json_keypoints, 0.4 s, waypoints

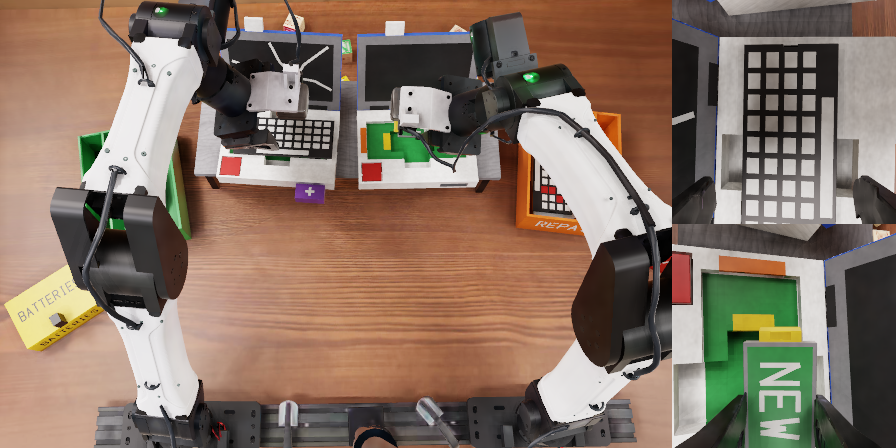R 418 -97 156, 29 46 -84, 95 -5 31, 33. L 422 126 165, 3 -45 -89, -99 8 -8, 71. Camera 24 27 902, 31 1 -95, -2 -100 -2
{"right": {"points": [382.3, -151.9, 256.6, 392.3, -95.4, 147.9, 442.8, -97.8, 164.3]}, "left": {"points": [418.0, 179.6, 272.3, 376.7, 129.5, 161.5, 467.6, 122.4, 168.6]}}

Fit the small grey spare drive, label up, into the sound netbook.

{"right": {"points": [385.7, -150.7, 243.0, 407.2, -94.7, 138.6, 426.4, -95.4, 144.1]}, "left": {"points": [418.4, 179.5, 272.6, 376.9, 129.5, 161.7, 468.6, 122.2, 169.1]}}
